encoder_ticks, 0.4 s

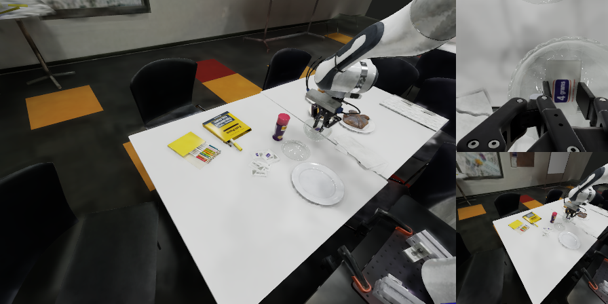R joints -3 43 -23 -105 26 141 52, 574 -256 57, -2 2 -100, 100 -7 -2, 33. Camera 248 525 611, 54 -45 -72, -58 -81 7
2019,2535,1790,855,2341,3652,2644,33

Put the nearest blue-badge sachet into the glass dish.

2011,2565,1800,867,2352,3686,2633,47
